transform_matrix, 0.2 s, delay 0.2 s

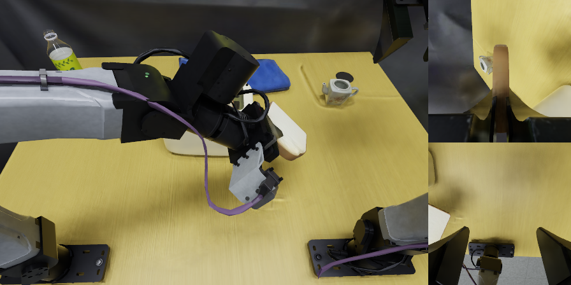R 275 -347 316, 44 3 -90, 4 -100 -2, 87. L 171 -126 218, -1 -82 -58, -14 57 -81, 8. Camera -81 -9 557, 58 -1 -82, -2 -100 0
right matrix: 0.895 0.039 0.444 0.275 0.027 -0.999 0.033 -0.347 0.445 -0.017 -0.895 0.316; gripper: 0.087
left matrix: -0.991 -0.137 -0.011 0.171 -0.071 0.573 -0.817 -0.126 0.118 -0.808 -0.577 0.218; gripper: 0.008

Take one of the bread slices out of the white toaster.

right matrix: 0.895 0.038 0.444 0.275 0.027 -0.999 0.033 -0.347 0.445 -0.017 -0.895 0.316
left matrix: -0.999 -0.028 0.027 0.147 -0.038 0.520 -0.853 -0.136 0.010 -0.854 -0.521 0.178; gripper: 0.004
